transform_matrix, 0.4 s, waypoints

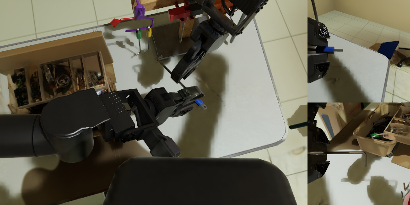R 350 -92 185, -33 54 -77, 35 -69 -63, 6. L 278 -115 183, 12 -79 -60, -35 53 -77, 15. Camera 156 24 780, 23 -5 -97, -23 -97 0
right matrix: 0.878 0.348 -0.329 0.350 0.477 -0.691 0.543 -0.092 -0.039 -0.633 -0.773 0.185; gripper: 0.006
left matrix: -0.928 -0.354 0.116 0.278 -0.301 0.531 -0.792 -0.115 0.219 -0.770 -0.599 0.183; gripper: 0.015

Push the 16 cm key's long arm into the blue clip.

right matrix: 0.876 0.344 -0.339 0.339 0.480 -0.693 0.538 -0.098 -0.050 -0.634 -0.772 0.184; gripper: 0.000
left matrix: -0.927 -0.354 0.121 0.280 -0.306 0.530 -0.791 -0.114 0.216 -0.770 -0.600 0.182; gripper: 0.000
